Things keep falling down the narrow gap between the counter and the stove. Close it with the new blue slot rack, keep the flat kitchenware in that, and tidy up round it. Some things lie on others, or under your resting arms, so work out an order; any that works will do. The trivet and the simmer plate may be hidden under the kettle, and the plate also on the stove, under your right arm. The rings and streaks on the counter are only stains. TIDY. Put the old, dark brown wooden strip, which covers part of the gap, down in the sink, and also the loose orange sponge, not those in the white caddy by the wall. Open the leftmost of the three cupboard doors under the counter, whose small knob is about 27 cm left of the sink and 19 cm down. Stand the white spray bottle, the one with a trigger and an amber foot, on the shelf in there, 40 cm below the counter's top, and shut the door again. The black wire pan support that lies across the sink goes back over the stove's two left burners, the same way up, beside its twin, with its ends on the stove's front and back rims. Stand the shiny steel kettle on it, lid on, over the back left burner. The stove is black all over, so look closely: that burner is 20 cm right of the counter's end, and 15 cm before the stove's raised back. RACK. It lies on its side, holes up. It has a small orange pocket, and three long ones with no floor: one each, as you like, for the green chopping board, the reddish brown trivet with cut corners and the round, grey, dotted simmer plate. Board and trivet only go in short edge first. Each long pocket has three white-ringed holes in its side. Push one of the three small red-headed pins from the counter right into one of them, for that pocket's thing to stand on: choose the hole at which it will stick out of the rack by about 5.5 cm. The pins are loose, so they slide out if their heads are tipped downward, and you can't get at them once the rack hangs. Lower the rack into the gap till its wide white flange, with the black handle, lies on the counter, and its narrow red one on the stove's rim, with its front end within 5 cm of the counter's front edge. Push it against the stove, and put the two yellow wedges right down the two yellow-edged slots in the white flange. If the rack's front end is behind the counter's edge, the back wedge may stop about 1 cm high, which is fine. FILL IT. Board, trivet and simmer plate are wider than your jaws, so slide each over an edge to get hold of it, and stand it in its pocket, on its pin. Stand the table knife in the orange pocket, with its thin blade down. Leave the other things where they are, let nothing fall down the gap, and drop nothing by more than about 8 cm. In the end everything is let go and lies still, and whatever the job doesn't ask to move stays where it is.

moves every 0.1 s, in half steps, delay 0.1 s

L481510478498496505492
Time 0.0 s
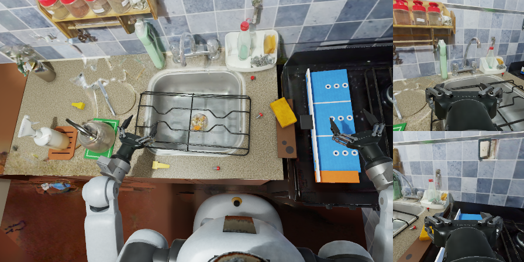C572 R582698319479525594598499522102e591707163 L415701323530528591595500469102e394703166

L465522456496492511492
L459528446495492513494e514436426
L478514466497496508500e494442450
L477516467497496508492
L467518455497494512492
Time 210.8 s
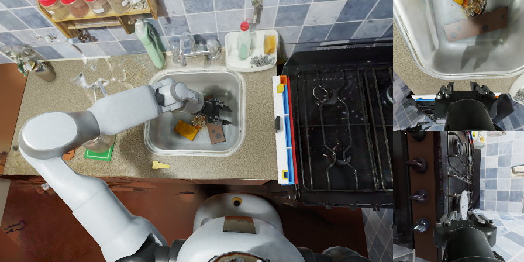C572 R655733257503529596501404529029e601650141 L491728325560580499505498600046e389612277

L433500466501502506500
L457500473
L460498474498500505500
L445498469499502507500
L435498467499502507500
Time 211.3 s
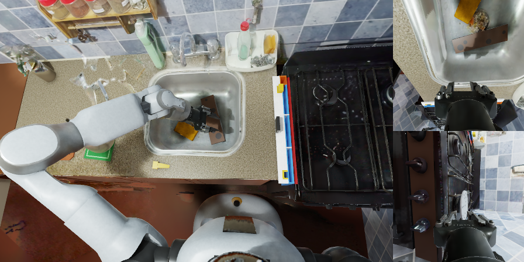C572 R655733257503529596501404529029e601650141 L476728319556583498507497600046e381610268

L459500476
L459498476500500504500
L443498470501500506500
L435498465499500507500
L459500476
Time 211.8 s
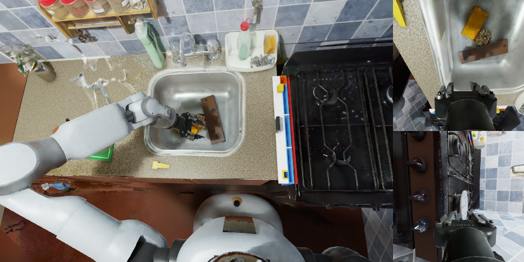C572 R655733257503529596501404529029e601650141 L462728311551586498508498600046e373609258

L460498478499500503505
L443498470500500504505
L437498466499500507500
L461498476e487494466
L460496478500500504500
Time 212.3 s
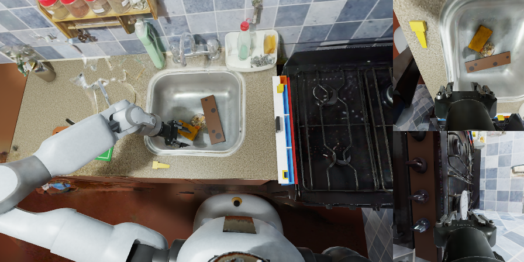C572 R655733257503529596501404529029e601650141 L450727305548588497508499600050e367609246

L443498470500502504500
L437498466500500504500
L460498478
L462496477500500504500
L445496469499502507500
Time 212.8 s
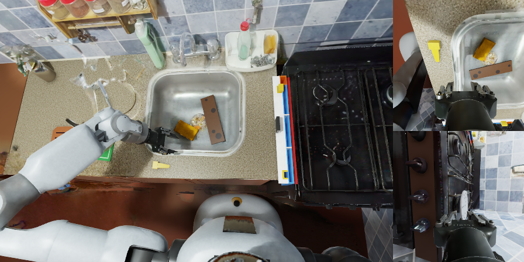C572 R655733257503529596501404529029e601650141 L437727299544590497509499600050e363609234

L439496466498500505500
L460498478
L457498477500500504500
L442496468501502506500e518458466
L437496466501500506500e521454464
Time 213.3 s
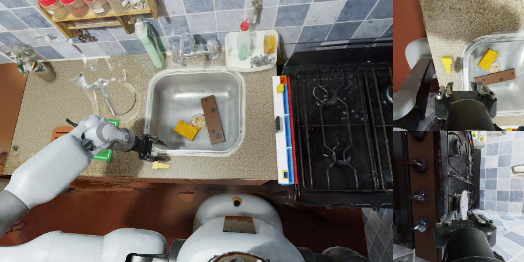C572 R655733257503529596501404529029e601650141 L424726291540592496510500600050e363605225

L455498478
L465498480500500504500
L466498482
L467498484500500504500
L470498487
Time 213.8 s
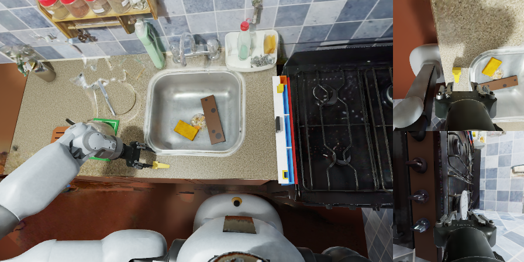C572 R655733257503529596501404529029e601650141 L414726286537593496510500599050e367598219

L478498490
L482500493500500504500
L482498495
L484498494
L483498492
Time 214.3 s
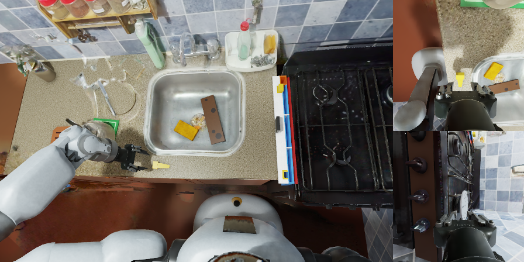C572 R655733257503529596501404529029e601650141 L410726283535594496510500599050e368596217

L484498494
L488498499
L494498501
L496498500
L496498500
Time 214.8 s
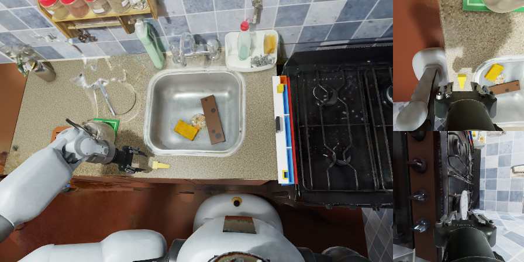C572 R655733257503529596501404529029e601650141 L408726283535594496510500599050e368596217

hold
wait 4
L509526500
L518554501
L526560495
L524552496
